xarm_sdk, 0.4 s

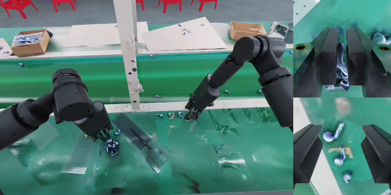R 625 -217 61, 4 18 -98, -98 20 0, 38. L 521 135 37, 0 0 -100, 66 -75 0, 8. Base. Camera 308 -45 613, 58 1 -81, 1 -100 -1
right.set_servo_cartesian([624.9, -217.4, 61.5, -179.8, 10.9, -101.3])
right.set_gripper_position(421)
left.set_servo_cartesian([521.3, 134.9, 37.5, 179.9, 0.1, 41.1])
left.set_gripper_position(85)
base.move(0.0, 0.0, 0.0)

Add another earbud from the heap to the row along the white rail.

right.set_servo_cartesian([624.9, -217.4, 61.4, -179.9, 10.9, -101.4])
right.set_gripper_position(433)
left.set_servo_cartesian([509.3, 98.1, 45.5, 178.0, 3.1, 54.0])
left.set_gripper_position(15)
base.move(-0.3, -0.1, 0.0)
